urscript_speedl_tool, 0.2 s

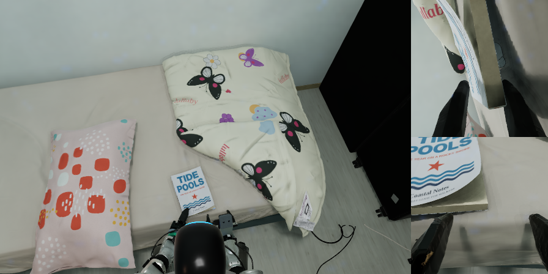R 48 1218 316, -25 36 90, 97 12 22, 77. L -89 1217 324, 33 31 89, -26 94 -23, 31. Camera 1248, 0 87 49, 100 0 0

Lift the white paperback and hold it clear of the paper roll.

speedl(in_tool([0.000, 0.000, 0.000, 0.00, 0.00, 0.00]), a=5) # right
rq_move(2) # right
speedl(in_tool([0.000, -0.017, -0.011, 0.09, -0.03, -0.05]), a=5) # left
rq_move(207) # left
